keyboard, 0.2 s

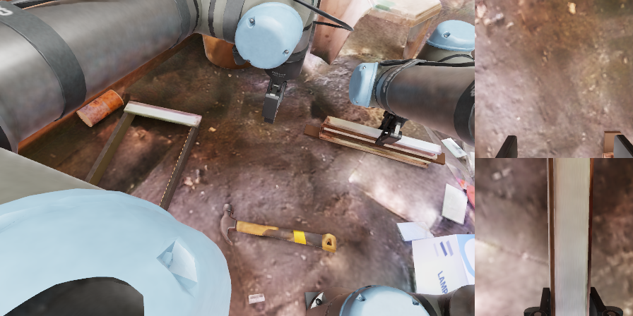R 406 634 448, 0 100 -1, 32 1 95, 36. L 93 500 431, -1 100 -1, 32 1 95, 88. Camera 701, 2 86 51, 100 -2 0

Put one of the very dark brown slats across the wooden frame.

R> r31 s3 x11 L> d3
